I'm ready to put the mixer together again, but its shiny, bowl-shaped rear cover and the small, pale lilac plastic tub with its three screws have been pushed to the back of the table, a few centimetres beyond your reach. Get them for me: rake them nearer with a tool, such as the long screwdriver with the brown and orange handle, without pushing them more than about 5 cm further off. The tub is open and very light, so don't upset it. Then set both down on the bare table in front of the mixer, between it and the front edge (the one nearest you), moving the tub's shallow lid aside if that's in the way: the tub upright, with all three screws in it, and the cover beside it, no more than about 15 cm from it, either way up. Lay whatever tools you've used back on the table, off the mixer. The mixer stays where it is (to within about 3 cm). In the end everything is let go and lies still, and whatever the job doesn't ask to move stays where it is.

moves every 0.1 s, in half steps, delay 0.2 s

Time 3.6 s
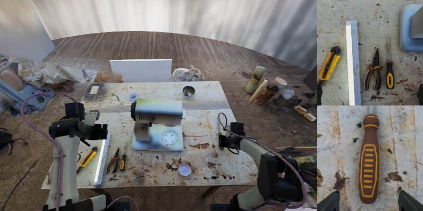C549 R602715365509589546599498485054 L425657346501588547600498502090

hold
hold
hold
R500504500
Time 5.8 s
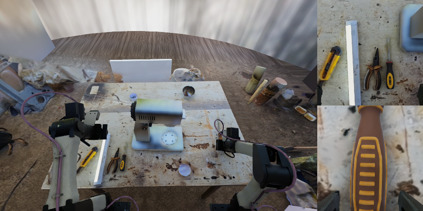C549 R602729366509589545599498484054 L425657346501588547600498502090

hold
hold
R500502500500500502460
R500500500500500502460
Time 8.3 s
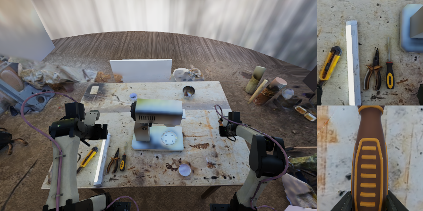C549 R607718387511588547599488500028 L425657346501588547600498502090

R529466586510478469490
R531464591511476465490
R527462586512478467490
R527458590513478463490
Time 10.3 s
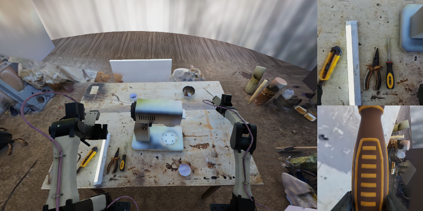C549 R623715444537558573556423532028 L425657346501588547600498502090

R466440578530488470490
R463454566527490475490
R461466553525492479490
R471462535522496487490
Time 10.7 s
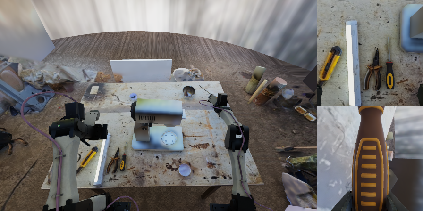C549 R619716455538548579542415531028 L425657346501588547600498502090

R483466526517500490490
R491462521517502494490
R495458522519504494490
R494464517517502496490
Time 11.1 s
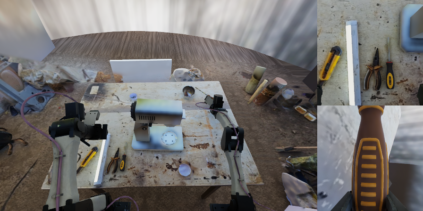C549 R615721458537545581537413532028 L425657346501588547600498502090

R494466517517502496490
R492464517517502496490
R492464517517502496490
R492464517517502496490
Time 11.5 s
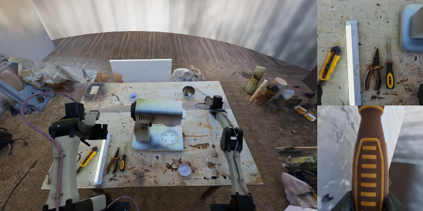C549 R616724457538546580536413533028 L425657346501588547600498502090

R492464517517502496490
R492466517517500496490
R492464519516500498490
R492462519516500498490
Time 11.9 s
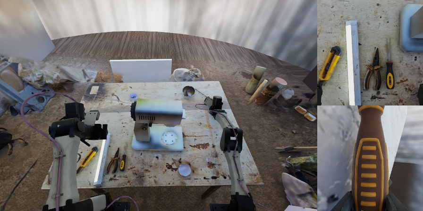C549 R616726457538546580536413533028 L425657346501588547600498502090

R492462517514502498490
R492456519516500498490
R492454517516500498490
R492456515514500498490
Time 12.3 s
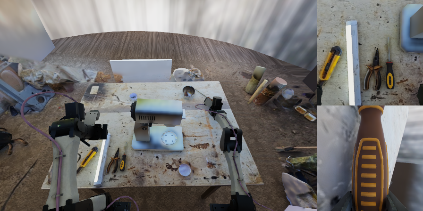C549 R616727457538546580536413533028 L425657346501588547600498502090

R492458515512502498490
R495464511510502497490
R499474508508502499490
hold
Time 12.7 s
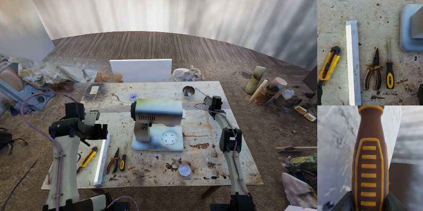C549 R615723459538542582536411529028 L425657346501588547600498502090

R505508495
R505508495
R505508495
R504500499
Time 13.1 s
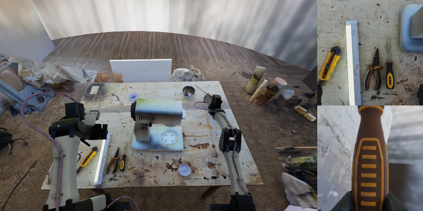C549 R614721460539539583535410526028 L425657346501588547600498502090

R502490500
R500488502
R500488502
R500488502
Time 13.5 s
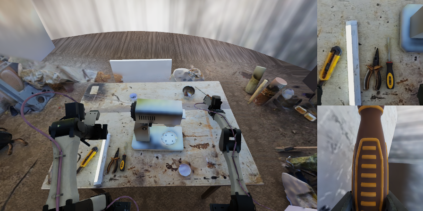C549 R614723459539541583535411527028 L425657346501588547600498502090

R500488502
R500488502
R500490502
R500490502
R500490502
R500490502
R500488502
R496490503500496500490
R491490505500494500490
R483492508502484502490
R472494511502476502490
R464496514502470502490
R460490517502466502490
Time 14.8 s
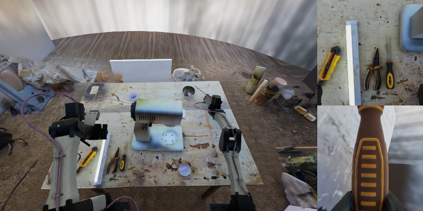C549 R613722460537541584535411528028 L425657346501588547600498502090

R462486515504466501490
R466486514504466501490
R472484513504466501490
R474486511504464501490
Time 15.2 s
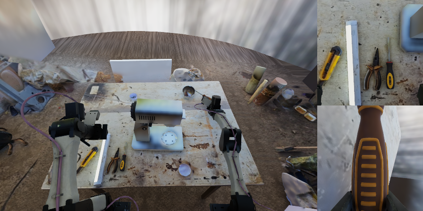C549 R608723461525542587534412533028 L425657346501588547600498502090

R469486508504460499490
R463484507504456499490
R457484507504454497490
R453484504506452497490
